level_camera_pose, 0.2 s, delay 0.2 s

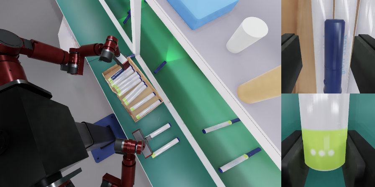R 36 914 -35, 11 99 7, 50 1 -87, 25. L -120 849 464, 5 100 5, 69 0 -72, 39. Camera 940, 2 96 29, 100 -2 0
R509729241511599507550501413025 L470712366505600505569500428039

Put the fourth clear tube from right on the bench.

R509730241511599507550501413014 L470712366505600505569500428038
